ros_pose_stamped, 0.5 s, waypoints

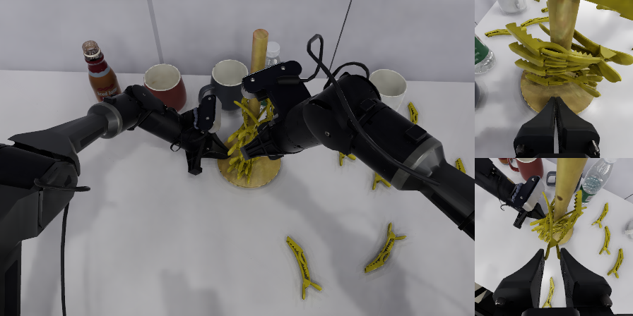R 347 -52 200, 42 23 -88, 48 -88 0, 23. L 431 29 20, 2 -72 -70, -100 -1 -2, 0. Camera 1 4 695, 53 0 -85, 2 -100 2
right_pose: {position: {x: 0.3469, y: -0.0525, z: 0.1999}, orientation: {x: -0.938, y: -0.242, z: -0.239, w: 0.060}}
right_gripper: {position: 0.0229}
left_pose: {position: {x: 0.4307, y: 0.0290, z: 0.0205}, orientation: {x: 0.652, y: -0.651, z: 0.284, w: 0.266}}
left_gripper: {position: 0.0000}

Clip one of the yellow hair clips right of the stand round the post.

right_pose: {position: {x: 0.3704, y: -0.0403, z: 0.1942}, orientation: {x: -0.941, y: -0.236, z: -0.233, w: 0.062}}
right_gripper: {position: 0.0000}
left_pose: {position: {x: 0.4290, y: 0.0328, z: 0.0107}, orientation: {x: 0.657, y: -0.655, z: 0.270, w: 0.258}}
